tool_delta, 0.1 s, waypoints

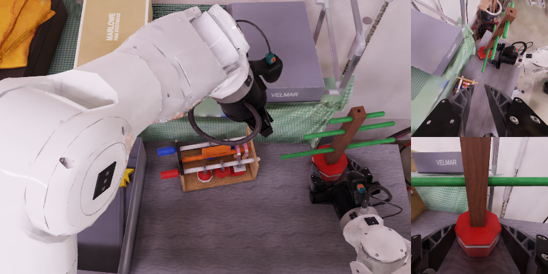R 278 943 395, -15 38 91, 99 0 17, 72. L 99 733 387, 41 91 3, 44 -17 -88, 28. Camera 876, 0 90 44, 100 0 0

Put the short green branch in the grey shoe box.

R500500499500501501459 L544522506501500513501
